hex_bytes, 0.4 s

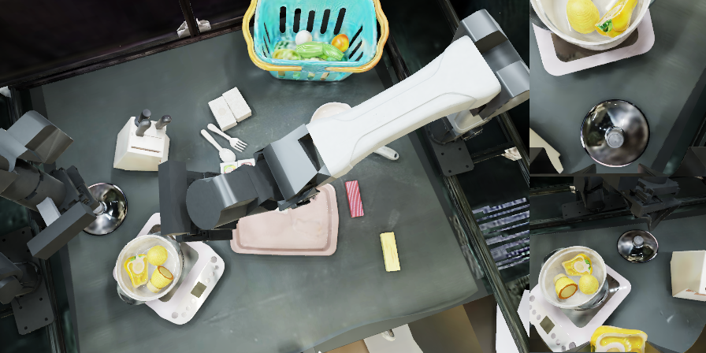R -109 588 67, -74 66 -9, -11 1 99, 52. L -357 638 102, 18 96 -21, -74 -1 -67, 46. Camera 723, 0 97 22, 100 0 0

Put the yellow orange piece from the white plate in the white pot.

9026B99B48268FF7D96E87FC8057FD8008008005F4
